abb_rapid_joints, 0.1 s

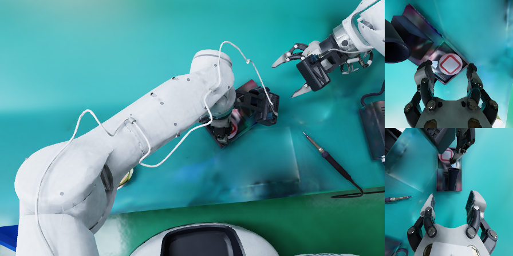R joints 0 -65 -35 -37 -95 -46 -68, 489 -168 106, -21 65 -73, 85 49 19, 79. L joints 23 -80 -7 -63 48 -49 -46, 410 -35 38, -8 -34 -94, -96 27 -1, 76. Camera 181 174 867, 26 -14 -95, -11 -99 11
T_ROB_R: MoveAbsJ [0.2,-64.9,-34.8,-37.1,-94.9,-46.5,-68.1], vmax, fine, tool0;
T_ROB_R: g_MoveTo 79.1;
T_ROB_L: MoveAbsJ [23.5,-79.8,-7.2,-63.5,47.5,-49.0,-46.1], vmax, fine, tool0;
T_ROB_L: g_MoveTo 76.2;

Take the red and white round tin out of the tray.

T_ROB_R: g_MoveTo 78.7;
T_ROB_L: MoveAbsJ [23.8,-80.8,-6.7,-61.6,49.4,-49.0,-44.2], vmax, fine, tool0;
T_ROB_L: g_MoveTo 75.5;
